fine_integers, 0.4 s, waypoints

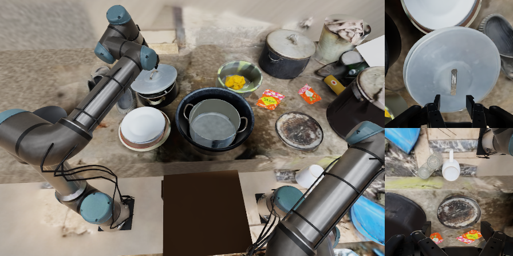R 140 -623 270, 47 -2 -88, 0 100 -2, 87. L 630 189 263, 29 -20 -94, 44 90 -6, 50. Camera -168 17 906, 54 -2 -84, -4 -100 0
13971,-62331,26984,-74,26469,-240,8695,62955,18858,26319,6190,27362,-1932,5007

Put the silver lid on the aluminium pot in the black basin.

13972,-62330,26984,-74,26469,-240,8695,63271,18915,21263,6400,27483,-2040,5002
